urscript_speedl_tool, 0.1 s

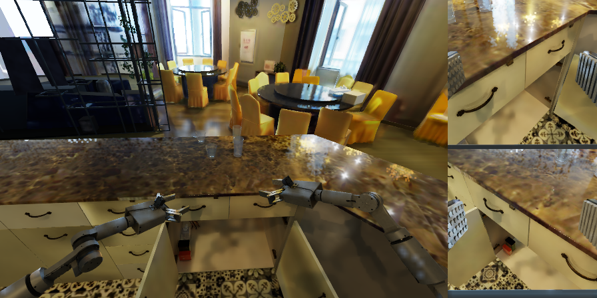R 176 523 536, -64 44 63, 70 0 72, 81. L -163 577 502, 63 35 69, 74 -1 -67, 81. Base. Camera 728, 1 54 84, 100 -1 0

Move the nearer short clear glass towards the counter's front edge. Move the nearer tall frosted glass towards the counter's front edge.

speedl(in_tool([0.000, 0.000, 0.000, 0.00, 0.00, 0.00]), a=5) # right
rq_move(0) # right
speedl(in_tool([0.000, 0.000, 0.000, 0.00, 0.00, 0.00]), a=5) # left
rq_move(0) # left
set_base([0.051, 0.001, -0.01])
